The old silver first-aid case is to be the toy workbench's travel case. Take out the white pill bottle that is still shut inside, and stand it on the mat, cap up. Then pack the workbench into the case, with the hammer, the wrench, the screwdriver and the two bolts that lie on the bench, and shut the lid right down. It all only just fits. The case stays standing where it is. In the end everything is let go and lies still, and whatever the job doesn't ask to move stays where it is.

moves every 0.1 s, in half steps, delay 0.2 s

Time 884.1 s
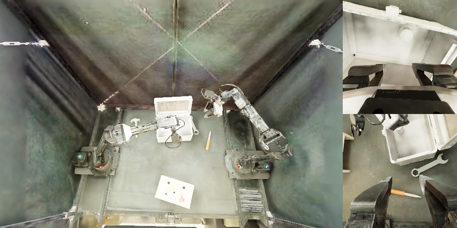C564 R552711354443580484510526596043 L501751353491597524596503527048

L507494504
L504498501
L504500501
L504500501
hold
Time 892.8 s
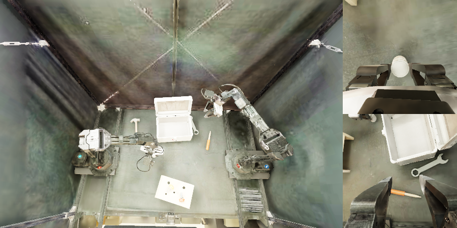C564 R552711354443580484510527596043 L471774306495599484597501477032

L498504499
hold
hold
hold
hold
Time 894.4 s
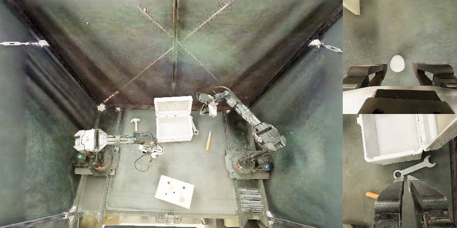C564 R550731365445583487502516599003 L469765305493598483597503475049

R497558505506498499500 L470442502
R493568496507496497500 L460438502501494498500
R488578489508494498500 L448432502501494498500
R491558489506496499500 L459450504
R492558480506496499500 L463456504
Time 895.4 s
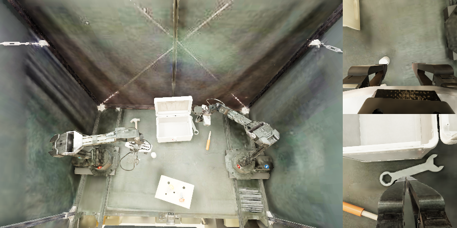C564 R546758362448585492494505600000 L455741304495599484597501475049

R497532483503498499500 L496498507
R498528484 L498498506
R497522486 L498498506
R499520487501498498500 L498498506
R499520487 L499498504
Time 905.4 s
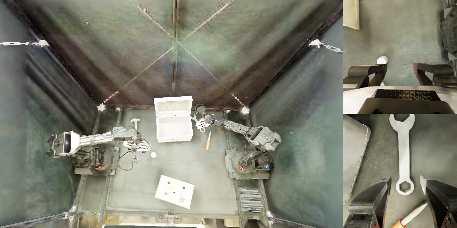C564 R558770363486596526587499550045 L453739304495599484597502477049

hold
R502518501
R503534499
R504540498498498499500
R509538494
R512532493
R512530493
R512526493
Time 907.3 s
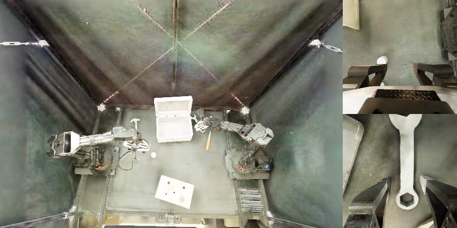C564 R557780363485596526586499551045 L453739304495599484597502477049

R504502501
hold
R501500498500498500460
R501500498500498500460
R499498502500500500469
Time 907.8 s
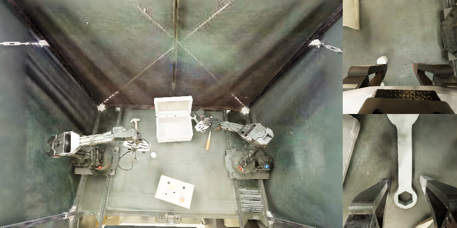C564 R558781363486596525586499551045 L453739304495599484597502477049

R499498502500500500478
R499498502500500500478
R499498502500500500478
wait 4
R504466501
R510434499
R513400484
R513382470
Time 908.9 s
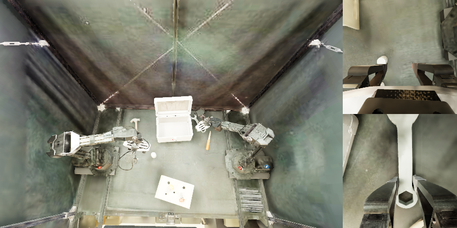C564 R559780362487596524586499551022 L453739304495599484597502477049

R511378452
R507382435
R482390426497490501490
R457398423494482501490
R436422438494478501490
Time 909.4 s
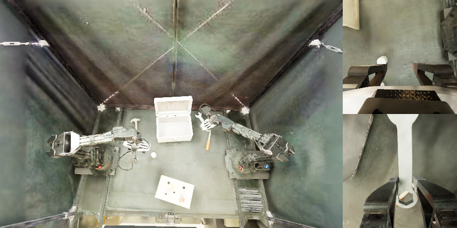C564 R564755354487596524586499551022 L453739304495599484597502477049

R426444453493480503490
R422458462493482503490
R445476475494488501490
R439484476496486499490
R428488478496486499490
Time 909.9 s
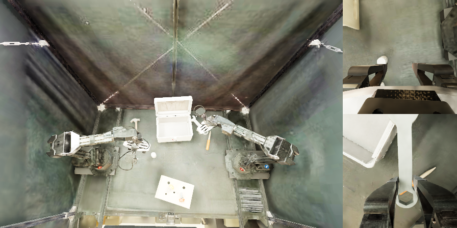C564 R552741343484597518579502562022 L453739304495599484597502477049

R412486473494482501490
R435488478496486502490
R435490483494486501490
R426488484494484501490
R412486480494482501490
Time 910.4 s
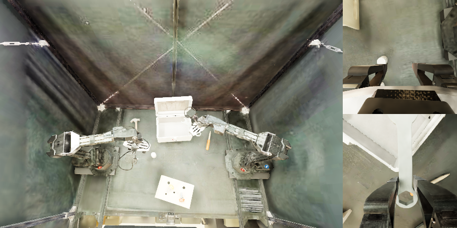C564 R538739339483598512573504569022 L453739304495599484597502477049

R435490483497486501490
R435488500496486502490
R428486517494484501490
R423484525493482503490
R441500542493482503490
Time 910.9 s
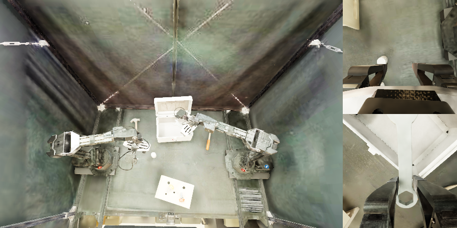C564 R524737338483598506565507576022 L453739304495599484597502477049

R459516562493482503490
R476524565494484501490
R486542543494490501490
R489560517496492502490
R489572502496490502490
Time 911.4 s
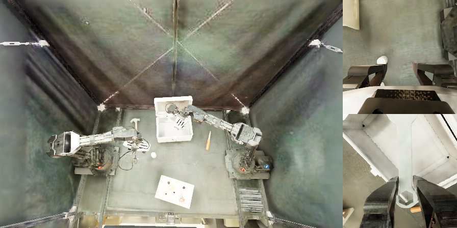C564 R515741348483599498554511584022 L453739304495599484597502477049

R493554496496492502490
R496556495
R499566497
R501574498
R499562497
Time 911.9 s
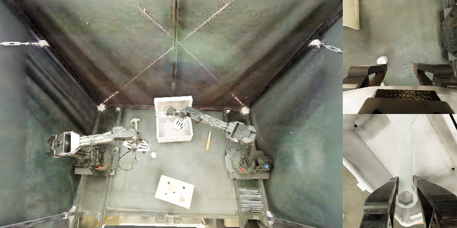C564 R513754350482598495549513586022 L453739304495599484597502477049

R501552498
R501542498
R499536497
R499528497
R501524496
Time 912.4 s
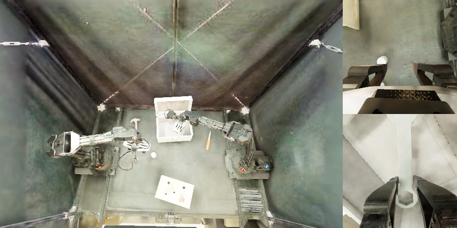C564 R513766350482598495549513586022 L453739304495599484597502477049

R501518496
R501518496
R501518496
R501518496500500500490
R499512497
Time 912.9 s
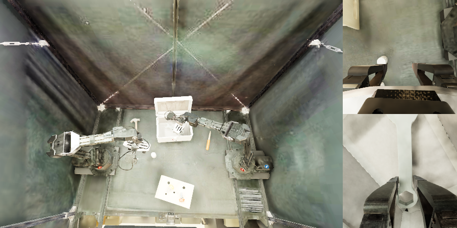C564 R513771350482598495549513586022 L453739304495599484597502477049

R499506497
R501502496
R501500496
R501500496
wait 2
R499498497
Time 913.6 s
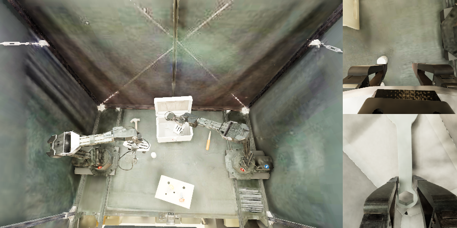C564 R513773350482598495550513586022 L453739304495599484597502477049

R498498496
R498496499
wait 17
R500500500500500500514 L488518521504492501500
R500500500500500500511 L476536544507488500500
R500500500500500500509 L473536547509486501500
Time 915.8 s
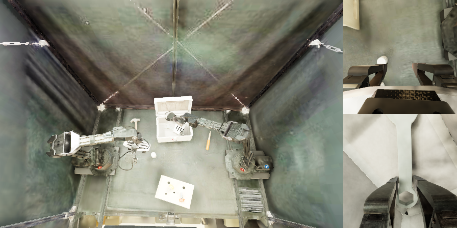C564 R514773350482598495550513586023 L453740304495599484597502478049

R500478500 L471538550510486499492
R500454500 L469544554512486501492
R498438503 L463550562512484501495
R494450506 L473536544509490501500
R494444506 L473536544509490501500
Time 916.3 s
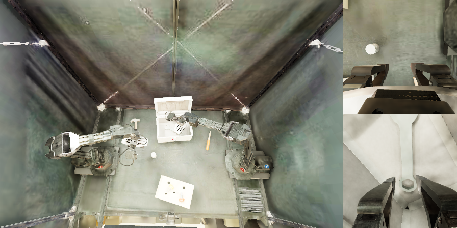C564 R514769349483598494549514586032 L448748315497600491599502489043

R496432507 L468542551511488502500
R497418505 L463550562512484501500
R497440505 L471538543508490503500
R496438507 L471540543508490503500
R496430507504502501500 L466546547509488504500
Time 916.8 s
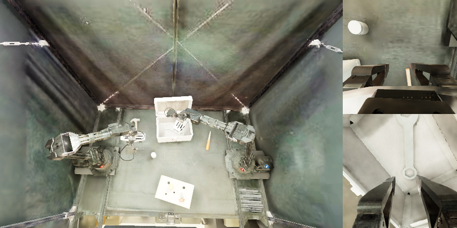C564 R514756349483598494549514586032 L442756326498600498600502500042

R496416507506504502500 L460554560511484502500
R497438505505504503500 L469540542508490503500
R511442498507504504500 L470536538508490503500
R525438495509504504500 L470540538508490503500
R536434493509504504500 L468542544508488503500
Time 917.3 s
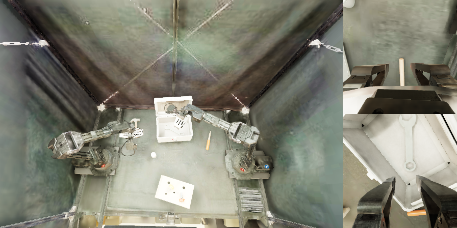C564 R514742349482598497550512586032 L437763336498600505600501508042

R550448486509504501500 L474530528505490503500
R562460483509506501500 L483516511
R569466483509506501500 L491510499
R544482491506506502500 L491508496
R546482492506506502500 L491508496
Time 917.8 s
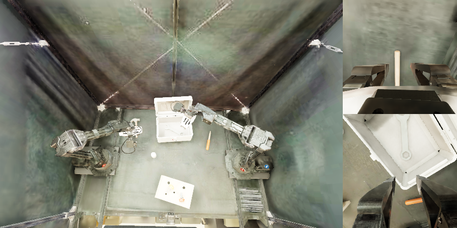C564 R524728345478597504551508586032 L434768342498600509599501514042

R556480492507506500500 L492506497
R570472489509508501500 L494506498
R547484498504508501500 L496504499
R547486498504508501500
R554488495506508499500
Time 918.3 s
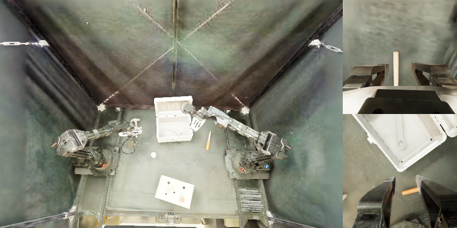C564 R535720341475596511552504585032 L433769342496600509599502514042

R559482494506508499500
R550488497504506498500
R540496501502506497500
R532500502502506497500
R527502503501506496500
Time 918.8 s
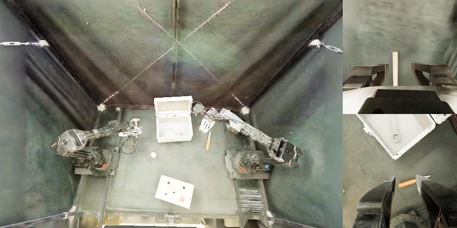C564 R546714338472595517554501584032 L433769342496600509599503514042

R523504506501506496500
R518508505499506497500
R517508507499504497500
R514510507498504496500
R514510507499506494500
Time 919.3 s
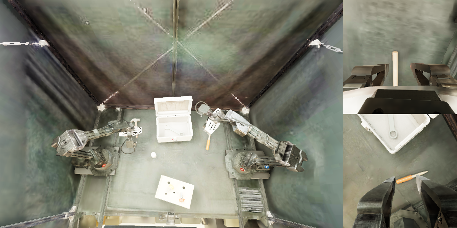C564 R551710336471594519555500583032 L433769342496600509599503514042

R512512508499504494500
R507514507499504494500
R503516509496504495500
R501518510496504495500
R499518512496504495500
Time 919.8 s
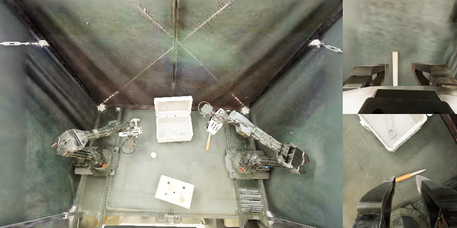C564 R554709336471593521556499583032 L433769342496600509599503514042

R499518512496504495500
R499518512496504495500
R499516509496502495500
R497512505
R498506503
hold
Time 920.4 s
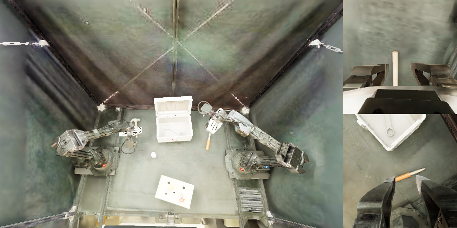C564 R554711337473594520557499582032 L433769342496600509599503514042

hold
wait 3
L501508527
L505514554501502498500
L508514568
L509508554
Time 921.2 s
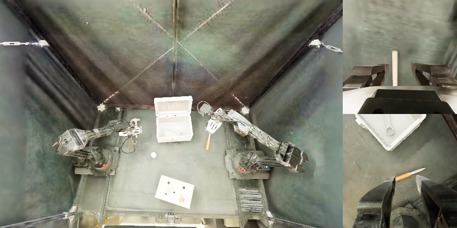C564 R554711337474594519557499582032 L433770344496600508599503514042

L508518534
L508526524
L508526517
L506522516
L506518513
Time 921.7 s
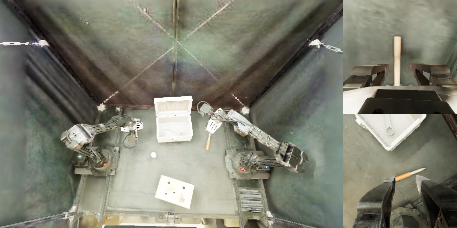C564 R554711337474594519557499582032 L433775352496600508599503515042

L504514512
L505512511
L505512511
L505512511
L505508511
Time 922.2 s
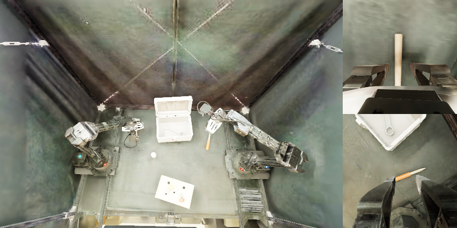C564 R554711337474594519557499582032 L433780354496600508599502515042

L506502509
L504498508
L504498505
L502498504
L502498504
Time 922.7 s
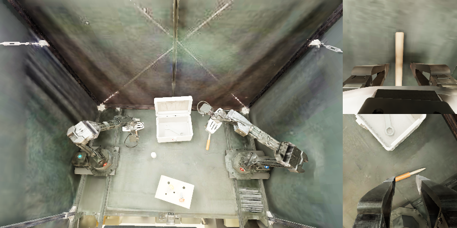C564 R554711337473594520557499582032 L434781355497600508599502515042

L502498504
L502498504
hold
hold
L502500501500500500460
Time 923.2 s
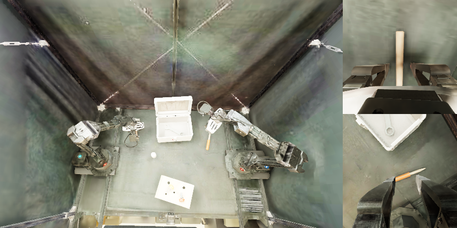C564 R554711337473594520557499582032 L434781355497600509599502514042

L501500498500500500460
L501500498500500500472
L499500497498500499488
L501500498500500500488
L501500498500500500488
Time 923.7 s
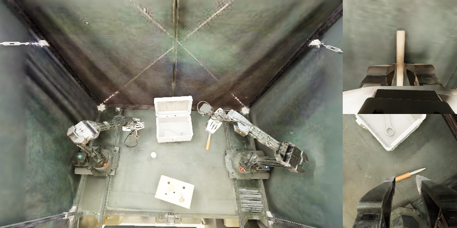C564 R554711337473594520557499582032 L434781356497600509599502514012

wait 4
L500464500
L501430498
L524402482
L545392465
L567394443
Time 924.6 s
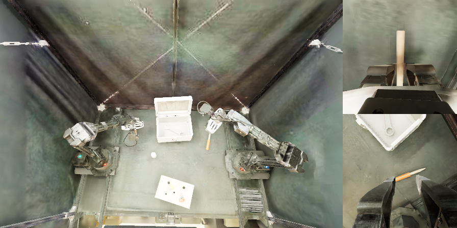C564 R554711337473594520557499582032 L434774355496600508599503515012

L575398435
L585404434498490496490
L588406436494478494490
L587428450493474493490
L582446463496476492490
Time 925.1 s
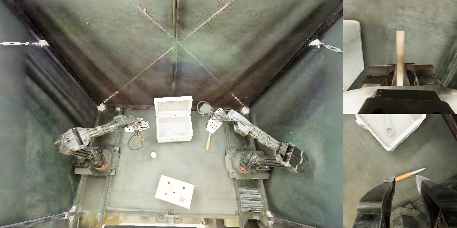C564 R554711337473594520557499582032 L448753344496600508598502519012

L579462471494476494490
L560474478496484495490
L563482485495484497490
L574486490496480495490
L584488489496476495490
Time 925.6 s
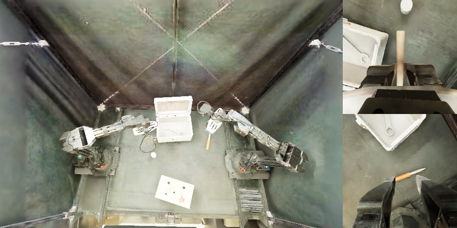C564 R554711337473594520557499582032 L463744337499600504593499536012

L567490490496482495490
L567488497496484495490
L575486507496480495490
L585484509494476494490
L566486506497484493490
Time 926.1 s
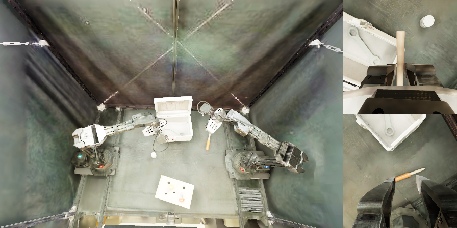C564 R554711337473594520557499582032 L479742337501600501585498552012

L563482513497484493490
L571474523496480492490
L577472532496476492490
L557476526497482493490
L554476531497480493490
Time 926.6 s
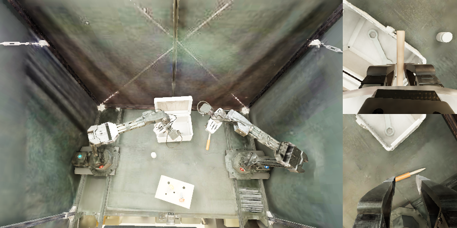C564 R554711337473594520557499582032 L492740339503600499577498563012

L560474540497476493490
L569474548496474492490
L549478535497482493490
L527510521497484493490
L517540511498482492490
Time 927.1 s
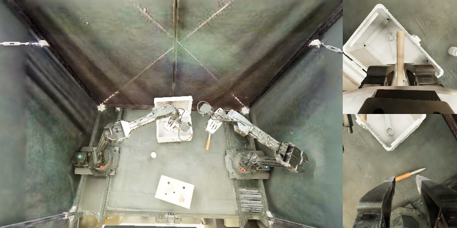C564 R554711337473594520557499582032 L507738347506600497565499576012

L517560511498480492490
L509544508497484493490
L503546507498492496490
L501556506
L502566504
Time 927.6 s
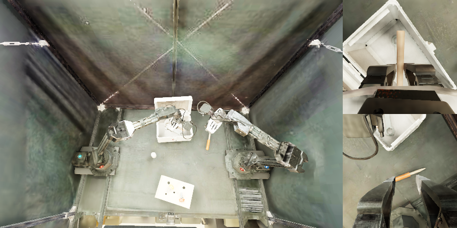C564 R554711337473594520557499582032 L511747349509599496556498583012

L501554503
L501544503
L501536503500500500490
L501530503
L501522503
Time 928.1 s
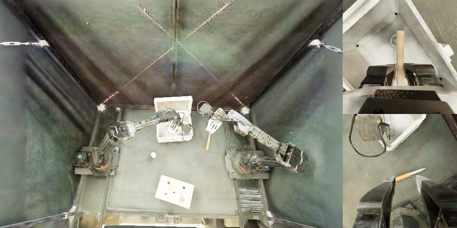C564 R554711337473594520557499582032 L511762349509599495554499584012

L501518503
L501512503
L501508503
L501508503
L501508503
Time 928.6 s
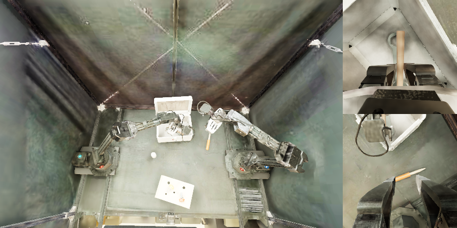C564 R554711337473594520557499582032 L510769350508600495554500584012

L502506501
hold
L502494501
L502492501
L502490501
